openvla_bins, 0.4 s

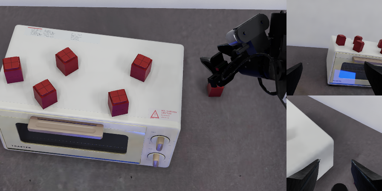R 141 -80 887, -58 -18 79, 75 -51 43, 48. L -339 153 644, 18 -79 59, 98 7 -19, 93. Camera 921, 9 -55 -83

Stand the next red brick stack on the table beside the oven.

94 129 105 135 103 97 131 128 128 128 128 128 128 253
